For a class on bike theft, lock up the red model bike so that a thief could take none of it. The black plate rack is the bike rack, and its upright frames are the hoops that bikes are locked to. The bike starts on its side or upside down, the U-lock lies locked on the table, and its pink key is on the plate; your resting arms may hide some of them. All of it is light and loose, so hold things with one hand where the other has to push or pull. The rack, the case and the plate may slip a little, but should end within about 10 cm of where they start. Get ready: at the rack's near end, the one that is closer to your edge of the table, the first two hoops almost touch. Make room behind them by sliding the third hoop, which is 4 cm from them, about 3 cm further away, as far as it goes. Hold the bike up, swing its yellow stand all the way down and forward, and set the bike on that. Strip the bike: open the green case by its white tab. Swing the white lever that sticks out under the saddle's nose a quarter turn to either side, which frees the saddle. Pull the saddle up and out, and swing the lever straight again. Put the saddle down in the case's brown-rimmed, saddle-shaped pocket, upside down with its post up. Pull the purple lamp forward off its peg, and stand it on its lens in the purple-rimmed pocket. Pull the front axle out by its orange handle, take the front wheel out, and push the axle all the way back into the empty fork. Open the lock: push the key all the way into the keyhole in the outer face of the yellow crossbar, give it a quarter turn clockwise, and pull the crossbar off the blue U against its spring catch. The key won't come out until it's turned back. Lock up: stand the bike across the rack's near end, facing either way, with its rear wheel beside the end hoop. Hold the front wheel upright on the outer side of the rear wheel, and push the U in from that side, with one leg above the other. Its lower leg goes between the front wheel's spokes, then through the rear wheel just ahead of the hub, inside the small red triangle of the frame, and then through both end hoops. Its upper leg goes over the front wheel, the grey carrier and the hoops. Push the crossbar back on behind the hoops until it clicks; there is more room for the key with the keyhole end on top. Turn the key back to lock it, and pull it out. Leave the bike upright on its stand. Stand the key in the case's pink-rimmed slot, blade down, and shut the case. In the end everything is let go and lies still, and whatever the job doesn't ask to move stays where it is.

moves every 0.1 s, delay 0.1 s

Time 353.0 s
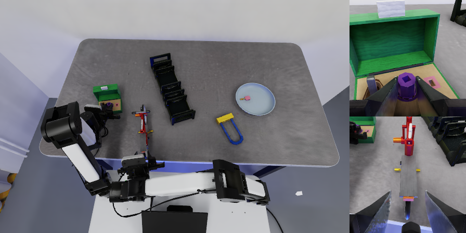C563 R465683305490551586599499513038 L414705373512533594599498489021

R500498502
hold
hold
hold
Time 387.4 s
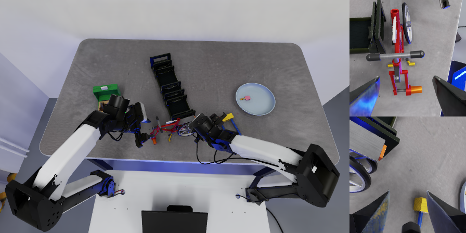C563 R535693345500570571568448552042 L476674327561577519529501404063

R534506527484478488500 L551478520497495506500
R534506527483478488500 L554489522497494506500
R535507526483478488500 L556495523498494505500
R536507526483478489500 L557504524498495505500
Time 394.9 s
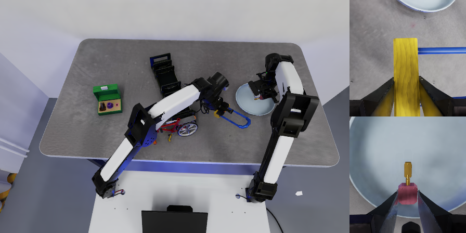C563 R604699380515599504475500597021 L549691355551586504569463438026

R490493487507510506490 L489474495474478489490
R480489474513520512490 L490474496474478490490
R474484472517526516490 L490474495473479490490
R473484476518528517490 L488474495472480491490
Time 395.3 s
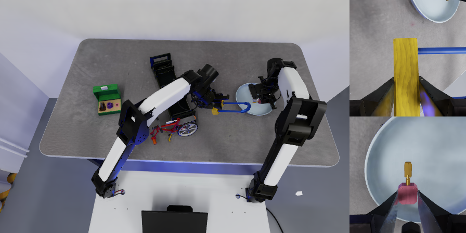C563 R598696370505599513494487599021 L543681354561579493577439482026

R472485478515528519490 L488473496472480491490
R471484480514528521490 L488473495472481492490
R469484482512527523490 L489473495471482492490
R468483483511526525490 L488473495471482492490
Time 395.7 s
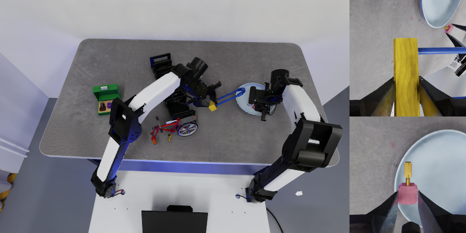C563 R587691360489595530533475591021 L538673354569571485572435525026

R467482484509525527490 L487473495470483493490
R466481484508524528490 L488472495470483493490
R465481485506522529490 L488472494469484493490
R465480486504521530490 L488472495469485494490
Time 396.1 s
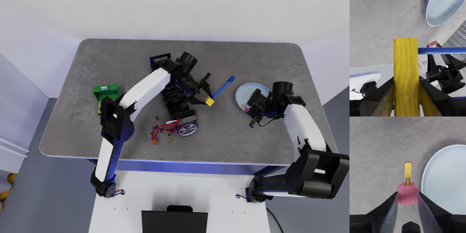C563 R575685352470584545565484574021 L532665352577560478558450564026

R465480487501519532490 L488470496470486494490
R465479487499517533490 L487471495469487494490
R464478487497515534490 L486471495468488494490
R463478487496513534490 L486471495468488494490
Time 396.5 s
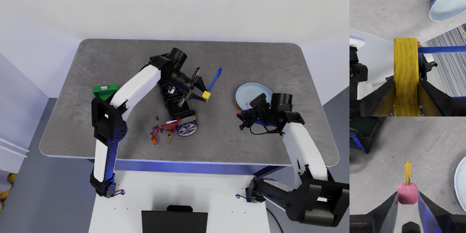C563 R563680346452571552580511559021 L527658352583549473543474586026

R463477487493511534490 L492479496480493495490
R463476488491509534490 L498486497492499496490
R463476489488506533490 L501492497498501497490
R463475490487503533490 L501494497499502497490
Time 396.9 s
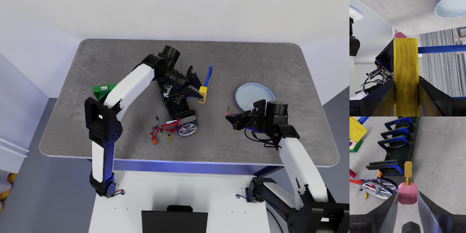C563 R549673340432552552574551545021 L525653352587541472534494594026

R462475491486501532490 L501494497500502497490
R462474492485500531490 L501494497500502497490
R462473496483497529490 L500496498
R461472499481495529490 L500497499
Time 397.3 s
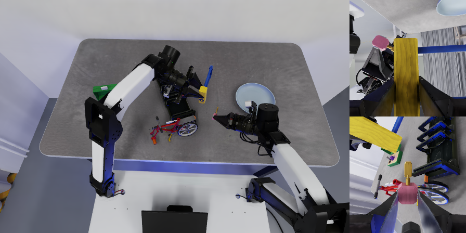C563 R534667335415532543546584529021 L525652351587540471534494594026

R460473502480493527490 L500498499
R460472503479491525490
R476478503488494516490
R492484502498498508490
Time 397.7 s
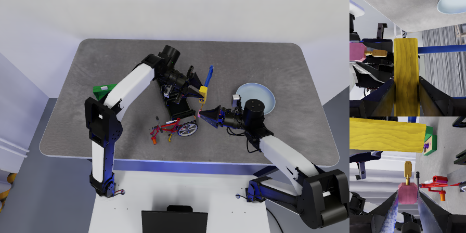C563 R519661336405514527516599504021 L525652351587539470535494594026

R499490501503501503490
R500492501504501502490
R500494501503501501490
R500495501503501501490
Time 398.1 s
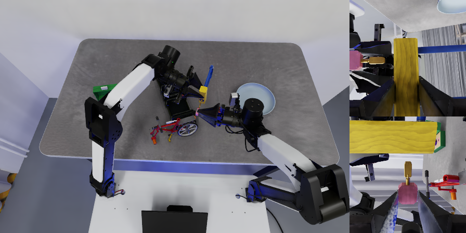C563 R518658336404510526511599503021 L525652351587539470535493594026

R500496501
R500497501
hold
hold
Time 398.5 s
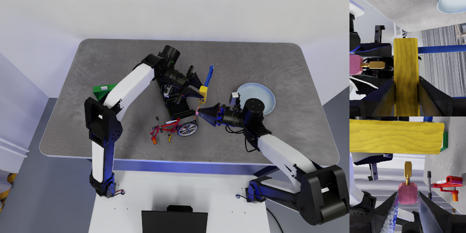C563 R518657336404509526511599505021 L525651351587539470535493594026

hold
R501501503499501501490
R502502506497502502490
R503501508498502501490
R503499509
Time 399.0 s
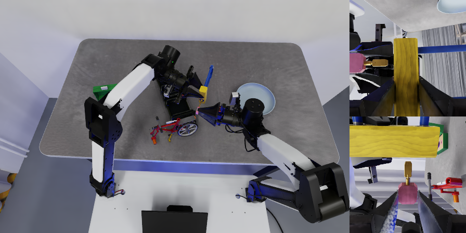C563 R519658337404508527509600503021 L525651351587539470535493594026

R503498509
R503499508
R502499504
R501499502
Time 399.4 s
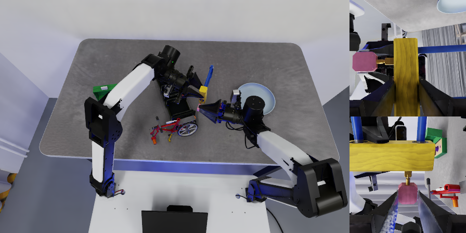C563 R520658340405508529509600502021 L525651351587539470535493593026

hold
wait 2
R502499505
R503499509
R504499510
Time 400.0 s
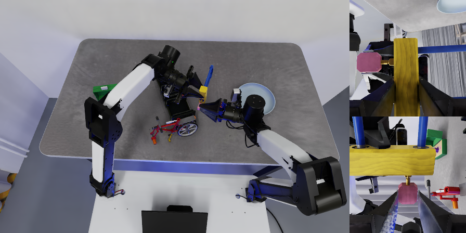C563 R520657343405508529509600503021 L525651351587539470535493593026

R504499509
R502500506
R501500503
R501500502
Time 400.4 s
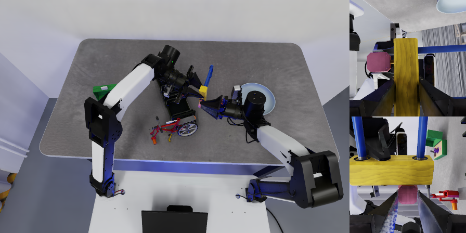C563 R521657344404508527509600502021 L525651351587539471535493594026

R501500502
R501500502
R501500502
R501500502
R501500502
hold
R500500501499501500520
R500500501499500500520
R501501501500500500515
R499501497
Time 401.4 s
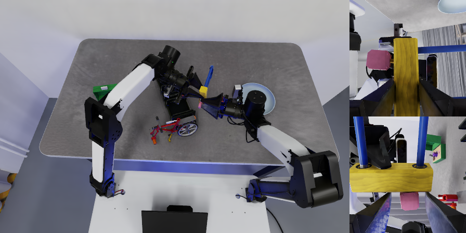C563 R522657346405509529510599502039 L525651351587539470535494593026

R512499493
R525498490
R532499488 L493511495505500511490
R532500487 L485522489509501522490
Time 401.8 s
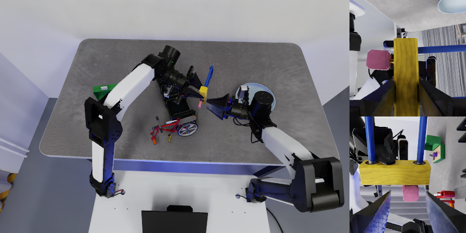C563 R528656344405508530509600503039 L525652351586541470535494593026

R518501490 L478527484513504529490
R505502493 L474526483514507529490
R499502496 L470523484516511527490
R499502497 L467520486517513526490
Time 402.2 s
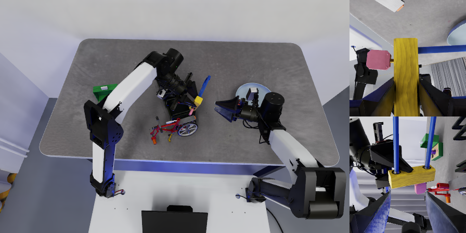C563 R535656342405508529509600503039 L516661344564572474546492588026

R499501498 L466515489518515525490
R499501498 L466512491518517523490
R499501498 L467509496519519521490
L468507499519521520490
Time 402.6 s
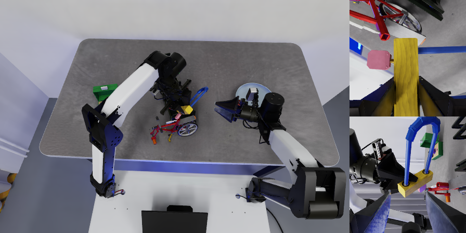C563 R535656341405508529509600503039 L506665340541589480564488576026

L471504504519522518490
L473502506520523517490
L476500511520524514490
L479499514520525513490
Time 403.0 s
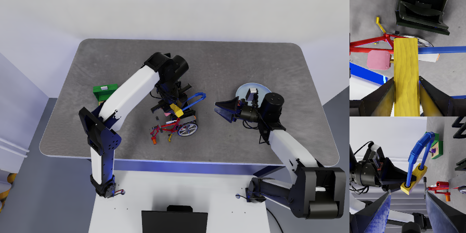C563 R534656341404508528509600503039 L498665341520598493585486551026

L484500518520526511490
L487500521520526510490
L491499524520527507490
L492499526520527506490
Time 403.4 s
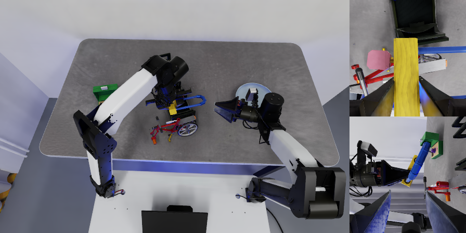C563 R534656341404508528509600503039 L494665345512599510598486517026

L495499528519528504490
L497500529518528502490
R489502499500496498500 L498501529518528499490
R478504499500492495500 L498501528517528498490
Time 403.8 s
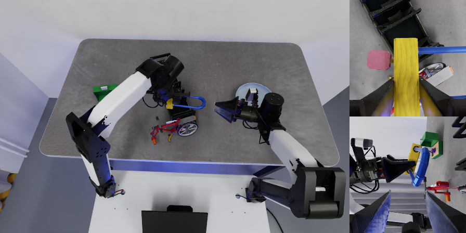C563 R534656341404508527509600503039 L492666353518595524597487478026

R473506499500491493500 L499499527517529496490
R473507500500492493500 L499500525516529494490
R472508500500492493500 L497499522516528493490
R473507500500492493500 L496499520517528492490
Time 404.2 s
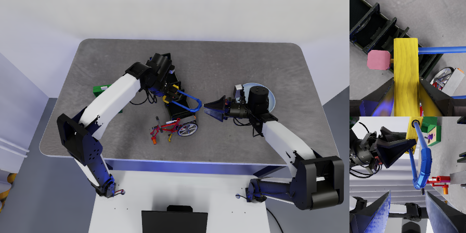C563 R523659340402516514516599504039 L491668361535589530581487443026

R473507500500491493500 L494497517518528491490
R473507500500491493500 L492497514518528490490
R484505500500495495500 L496496509512518493490
R495503500501499497500 L501496505506508497490
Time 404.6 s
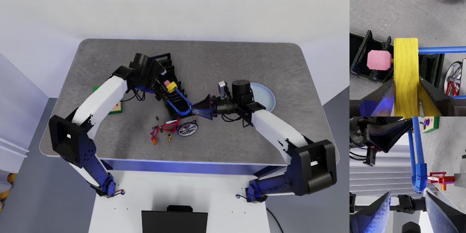C563 R513661340403523501523597506039 L488668367555578530557491418026

R501501502 L504496502503502499490
R500500502 L503497501
R500499502 L501498502
R500499502 L501499502
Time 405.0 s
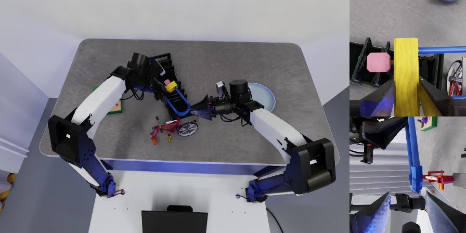C563 R512661340403525501525597507039 L488668367558576530552494415026

hold
hold
hold
hold
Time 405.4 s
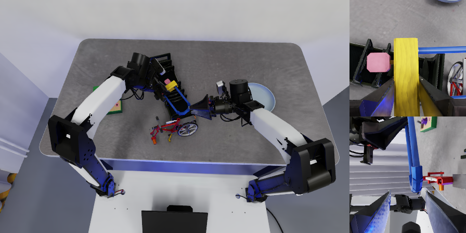C563 R512661340403525502525596507039 L488667367558576530552494415026

R494504500502499502500
R488509501504498504500
R484512501505497505500
R484511501505497506500
